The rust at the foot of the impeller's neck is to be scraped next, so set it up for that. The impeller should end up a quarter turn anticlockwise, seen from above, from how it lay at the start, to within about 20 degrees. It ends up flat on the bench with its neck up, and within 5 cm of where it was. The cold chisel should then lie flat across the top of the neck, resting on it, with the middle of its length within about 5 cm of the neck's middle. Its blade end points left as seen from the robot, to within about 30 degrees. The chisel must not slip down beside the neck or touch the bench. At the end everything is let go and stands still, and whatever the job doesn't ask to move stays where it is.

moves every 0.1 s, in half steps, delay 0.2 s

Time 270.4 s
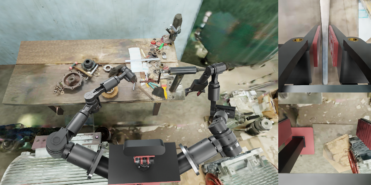C562 R606799405499600503600501503087e634769359 L489829455518594530598484491012e422736367

L502468508
L502470508
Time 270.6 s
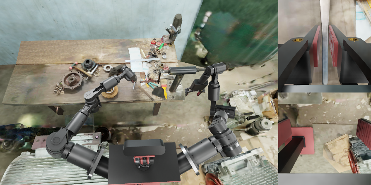C562 R606799405499600503600501503087e634769359 L489827456517594530598484491012e422735367

L502476508
L502476508
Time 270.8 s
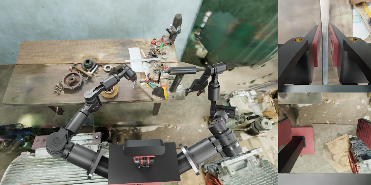C562 R606799405499600503600501503087e634769359 L489824456517594530598484491012e423733367

L500472508
L502470506
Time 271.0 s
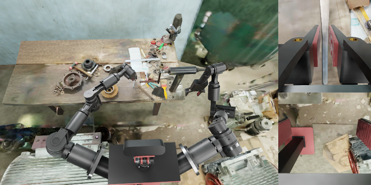C562 R606799405499600503600501503087e634769359 L489821457517594530598485491012e423732368

L502470508
L502476506
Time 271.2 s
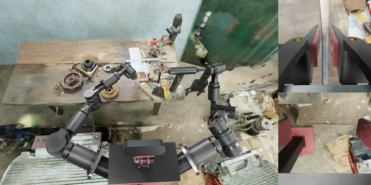C562 R606799405499600503600501503087e634769359 L489819458517594530598484491012e424730368

L502488504
hold
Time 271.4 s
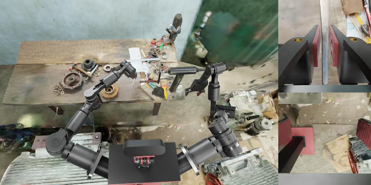C562 R606799405499600503600501503087e634769359 L489816459517594530598485491012e424729368

hold
hold
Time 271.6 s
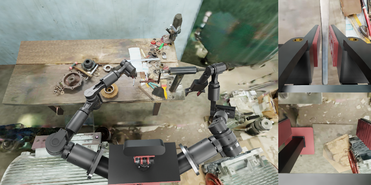C562 R606799405499600503600501503087e634769359 L489816459517594530598485492012e425729368

hold
hold
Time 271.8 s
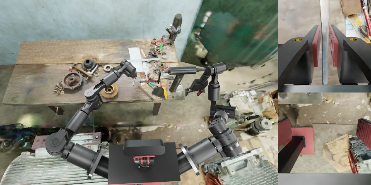C562 R606799405499600503600501503087e634769359 L489816459517594530598485491012e425729368

hold
hold
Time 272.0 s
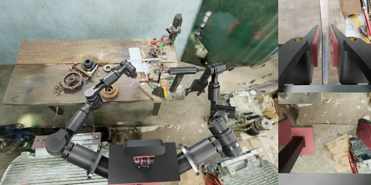C562 R606799405499600503600501503087e634769359 L489816459517594530598484491012e425728368

L498500498e496500502
L496498496500496500490e494500502
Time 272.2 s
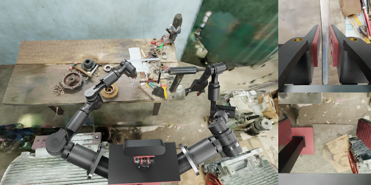C562 R606799405499600503600501503087e634769359 L489816459517594530598484491012e425728368

L490500496498490500490e494500502
L484502493496486500490e496498502
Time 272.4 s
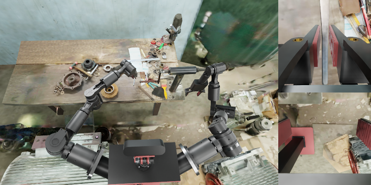C562 R606799405499600503600501503087e634769359 L489815458517594530598484494012e424729368

L479502489494482500490e492498504
L475502487492478500490e488498503
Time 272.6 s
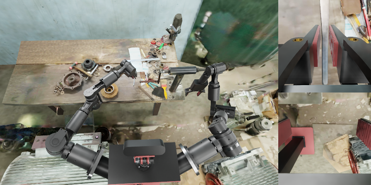C562 R606799405499600503600501503087e634769359 L488815457516594529599483500012e423728369

L471502485492476500490e486498503
L465500484492472502490e482500505
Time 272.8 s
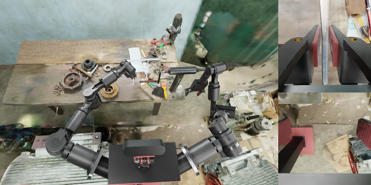C562 R606799405499600503600501503087e634769359 L485815456514595528598483507012e422728369

L461502482492468502490e480500505
L459500480492464502490e474500507
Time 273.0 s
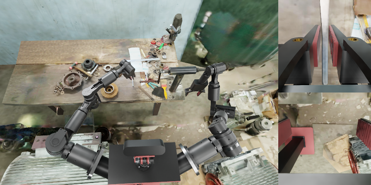C562 R606799405499600503600501503087e634769359 L482816454511596526597484518012e421728369

L453500480494464502490e472500507
L451500480494462502490e468500506
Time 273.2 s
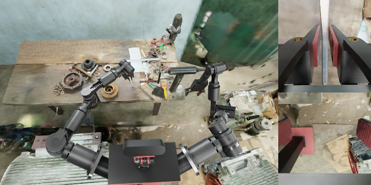C562 R606799405499600503600501503087e634769359 L478815452508597524594485532012e419728370

L445500477494460504490e470498507
L445498477496458506490e472498505
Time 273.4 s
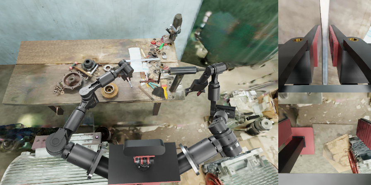C562 R606799405499600503600501503087e634769359 L474815450504597523588486545012e416728370

L443496477498458506490e470500505
L441496475498458506490e466500504
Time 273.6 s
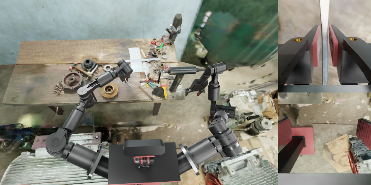C562 R606799405499600503600501503087e634769359 L468815448499598521579488559012e413728371

L439496475498458506490e466500504
L439494477500458506490e466500504
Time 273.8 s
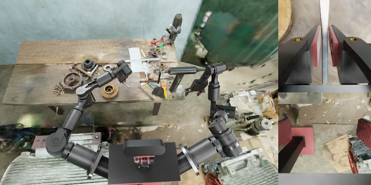C562 R606799405499600503600501503087e634769359 L461815444492598519566490575012e410728372

L439494477502458506490e464500504
L441494477504460506490e466500502
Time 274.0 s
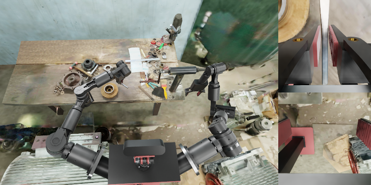C562 R606799405499600503600501503087e634769359 L456814443489598518556491582012e408728372

L441492477506462506490e468500502
L445492479506464506490e472498501
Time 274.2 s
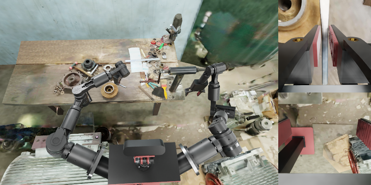C562 R606799405499600503600501503087e634769359 L451813440484597517543491590012e404727372

L447492481506466508490e476498501
L451490482506470506490e480498501
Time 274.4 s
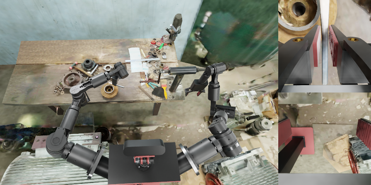C562 R606799405499600503600501503087e634769359 L445813438480596517530490595012e402727372

L457492482506472506490e480498501
L459494486506476506490e484498499
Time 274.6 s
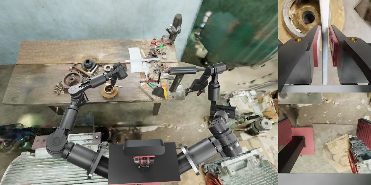C562 R606799405499600503600501503087e634769359 L440812436475596516519488598012e399727372

L467492488504480504490e486498499
L472494491504484504490e488500499
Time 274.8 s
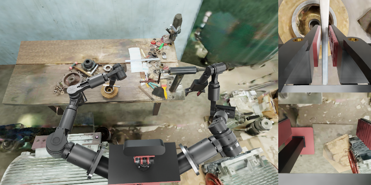C562 R606799405499600503600501503087e634769359 L436811435472595515510487599012e398727372

L480496493504488502490e490500500
L488498495502494502490e494500500
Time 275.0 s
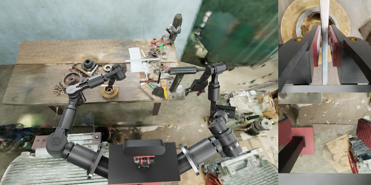C562 R606799405499600503600501503087e634769359 L433810434470594515503486599012e396727372

L494500498e498500500
hold
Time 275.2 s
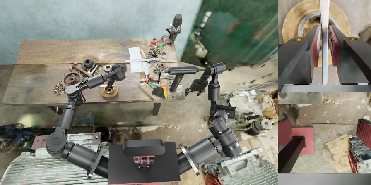C562 R606799405499600503600501503087e634769359 L432810433469594515501485599012e396727372

hold
hold
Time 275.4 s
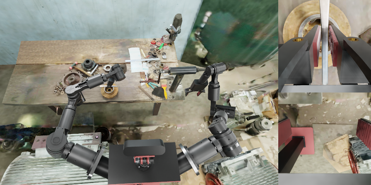C562 R606799405499600503600501503087e634769359 L432810433469594515501485599012e396727372

hold
L498512498
L498524498
L498528498
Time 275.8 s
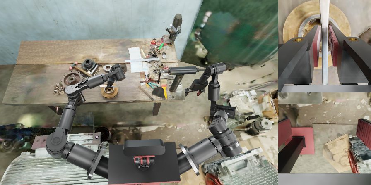C562 R606799405499600503600501503087e634769359 L432810433468594515500485599012e396727372

L498526496
L498524496
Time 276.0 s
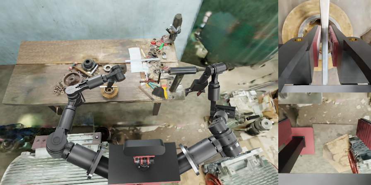C562 R606799405499600503600501503087e634769359 L432813433468594515501485599012e395728372

L498516498
L500510500
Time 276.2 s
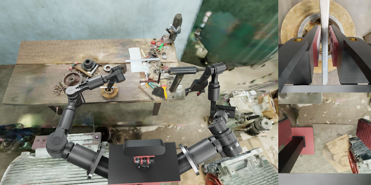C562 R606799405499600503600501503087e634769359 L431816432468594515500485599012e395730372

L500510500e502518496
L500508500e502520494
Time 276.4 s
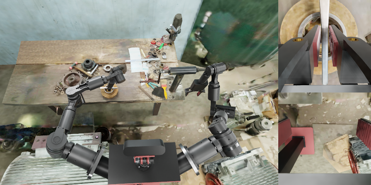C562 R606799405499600503600501503087e634769359 L431817432468594515501485599012e395731371

L500508498
L500506498
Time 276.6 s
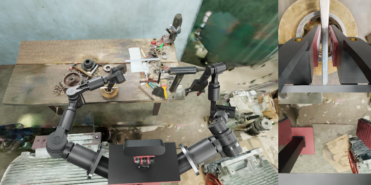C562 R606799405499600503600501503087e634769359 L431818433468594515501484599012e396732371

hold
L500502500500500500515
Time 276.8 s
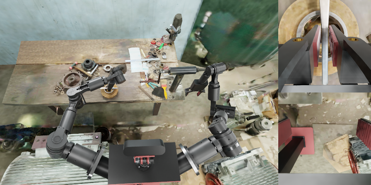C562 R606799405499600503600501503087e634769359 L431818432468594515500485599012e396733371

L502500500500500500515
L500500500500500500513
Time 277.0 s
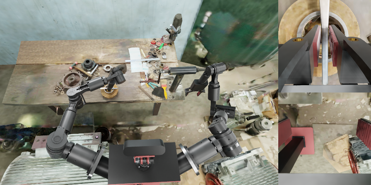C562 R606799405499600503600501503087e634769359 L431818432468594515501485599013e396733371

hold
hold
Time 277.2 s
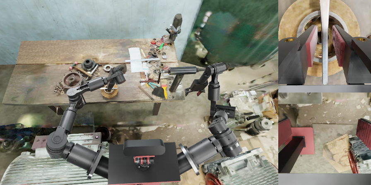C562 R606799405499600503600501503087e634769359 L431818432468594515501485599025e396733371

hold
hold
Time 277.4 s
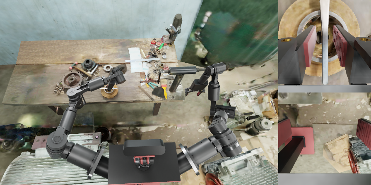C562 R606799405499600503600501503087e634769359 L431818432468594515501485599025e396733371

L502488498500500500525
L506476498500500500525
L506472498500500500518
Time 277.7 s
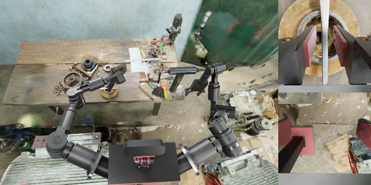C562 R606799405499600503600501503087e634769359 L431818432468594515501485599031e396733371

L506470498e502500500
L506470498e504502500
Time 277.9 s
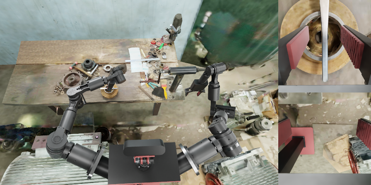C562 R606799405499600503600501503087e634769359 L432814432468594515500485599049e396732371

L506484498
L502496498
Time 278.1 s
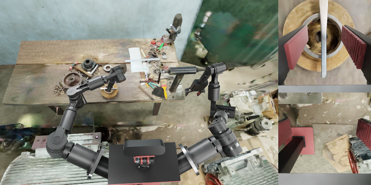C562 R606799405499600503600501503087e634769359 L432812432468594515500485599049e397732371

hold
hold
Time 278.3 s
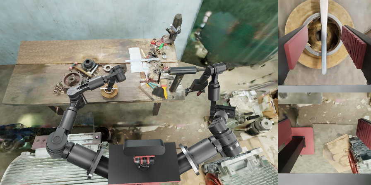C562 R606799405499600503600501503087e634769359 L433812432468594514500485599049e397732371

hold
L498498498500502500500e494500500
L494492490498506498500e478500499
L487484477498512498500e458500498
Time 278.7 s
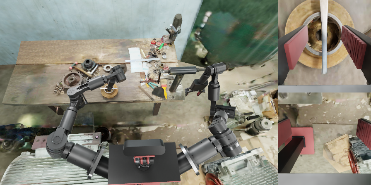C562 R606799405499600503600501503087e634769359 L433811431468594515501485599049e396732371

L476478467498516498500e440500495
L466472458498518498500e428498491
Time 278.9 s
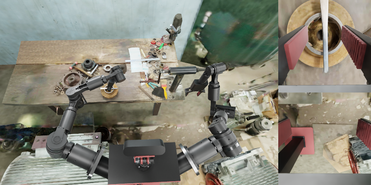C562 R606799405499600503600501503087e634769359 L432810430470594516505485599049e392732371

L460466454498520498500e420498488
L454462450500524498500e419496482
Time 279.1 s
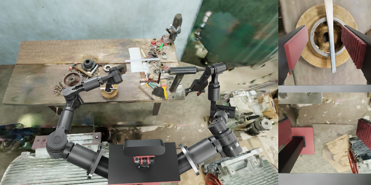C562 R606799405499600503600501503087e634769359 L429807425471594517511486598049e386731370

L450460450502524500500e419494480
L450460450502520502500e427492478
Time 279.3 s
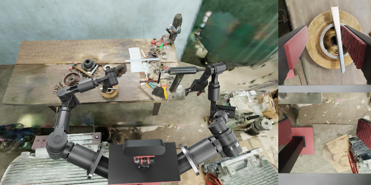C562 R606799405499600503600501503087e634769359 L425803420474595519520486597049e378731369

L456464456502518502500e439490479
L466472466504514502500e453492482
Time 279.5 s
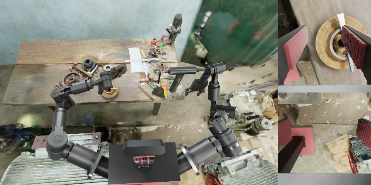C562 R606799405499600503600501503087e634769359 L420799415475594522528485595049e371730367

L477484479502508502500e471496489
L490494492e488498495
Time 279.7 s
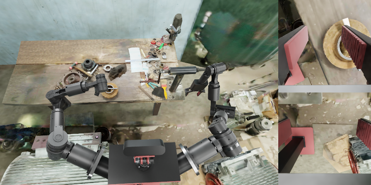C562 R606799405499600503600501503087e634769359 L417796411475594524533485593049e366730365

hold
hold
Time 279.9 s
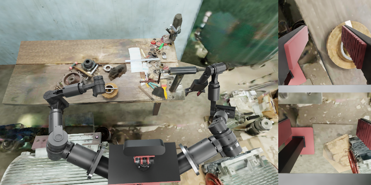C562 R606799405499600503600501503087e634769359 L415795410475594525534485593049e364729364

hold
hold
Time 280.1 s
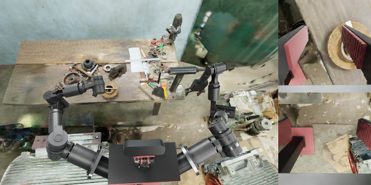C562 R606799405499600503600501503087e634769359 L415795410475594525534485593049e364729364

hold
hold
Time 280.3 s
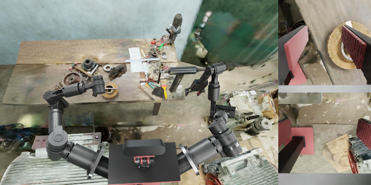C562 R606799405499600503600501503087e634769359 L415795410475594525534485593049e364729364

hold
hold
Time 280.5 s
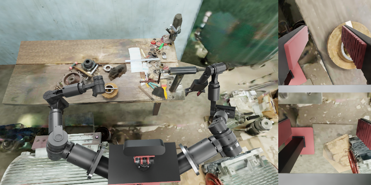C562 R606799405499600503600501503087e634769359 L415795410475594525534485593049e364729364

hold
hold
